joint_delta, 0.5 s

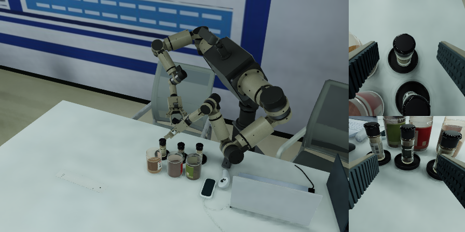R joints 18 84 136 98 126 35 132, 352 30 127, 22 91 -35, 97 -24 0, 61. L joints -3 88 109 103 135 112 -1, 450 161 168, 42 -53 -74, -76 -65 4, 62. Camera 927 1531 1276, -29 -77 -56, -94 35 0

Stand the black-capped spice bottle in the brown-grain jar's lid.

R500500500500500500500501 L395475434586378657393499
